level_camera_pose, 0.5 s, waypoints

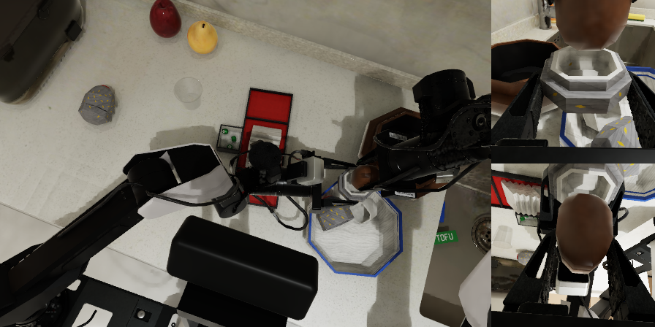R 205 581 148, -42 91 -1, -4 -3 -100, 40. L 209 652 148, 100 -6 -6, -6 -1 -100, 64. Camera 781, 1 96 28, 100 -1 0
R551645287458591499496497400040 L552663287600494494494499400064

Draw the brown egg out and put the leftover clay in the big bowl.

R554643287454589501498501400037 L553662286600499495495499400050
